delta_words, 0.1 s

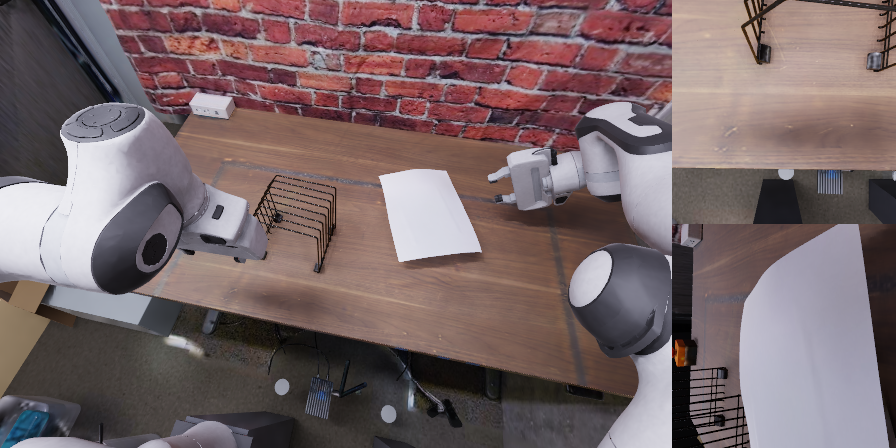R 401 625 469, -85 53 8, 53 85 -5, 78. L -206 479 226, 2 100 0, 98 -2 -17, 78. Camera 791, 0 86 51, 100 0 0

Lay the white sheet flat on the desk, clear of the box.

R left 10 down 25 away 4 tipaway 1 tipleft 6
